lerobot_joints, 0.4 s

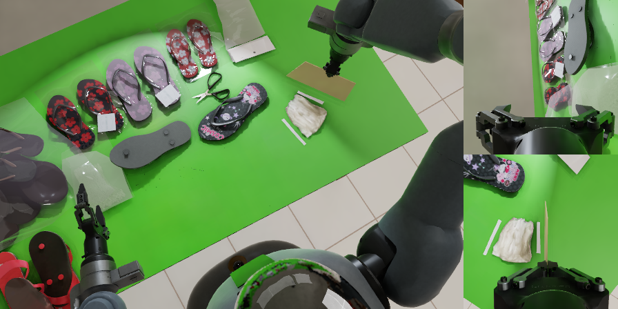R joints 82 50 -155 95 97 -35 -26, 424 -448 152, 2 -4 -100, 55 -84 4, 2. L joints 94 -36 -29 -133 46 21 14, 446 228 179, 91 -21 -36, -35 8 -93, 102. Camera 119 30 1200, 23 -13 -96, -51 -86 0
{"right_j1.pos": 82.2, "right_j2.pos": 50.0, "right_j3.pos": -154.9, "right_j4.pos": 95.1, "right_j5.pos": 96.8, "right_j6.pos": -34.7, "right_j7.pos": -25.9, "right_grip.pos": 2, "left_j1.pos": 93.9, "left_j2.pos": -35.8, "left_j3.pos": -29.1, "left_j4.pos": -132.7, "left_j5.pos": 46.0, "left_j6.pos": 21.3, "left_j7.pos": 14.3, "left_grip.pos": 99}

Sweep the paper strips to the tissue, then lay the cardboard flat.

{"right_j1.pos": 81.8, "right_j2.pos": 49.9, "right_j3.pos": -154.9, "right_j4.pos": 95.0, "right_j5.pos": 96.9, "right_j6.pos": -34.5, "right_j7.pos": -25.7, "right_grip.pos": 0, "left_j1.pos": 93.9, "left_j2.pos": -35.8, "left_j3.pos": -29.1, "left_j4.pos": -132.7, "left_j5.pos": 46.0, "left_j6.pos": 21.3, "left_j7.pos": 14.3, "left_grip.pos": 100}
